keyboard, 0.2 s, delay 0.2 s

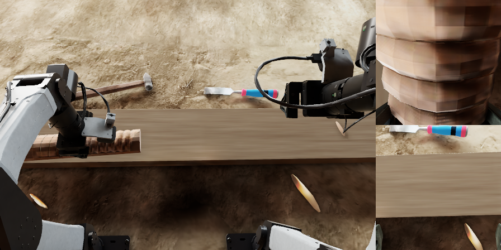R 273 395 274, -1 89 46, 100 1 1, 98. L -267 587 259, -3 100 -1, 11 0 -99, 72. Camera 1015, 3 88 48, 100 -4 0

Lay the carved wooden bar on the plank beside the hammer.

L> a32 f11 w29 x42
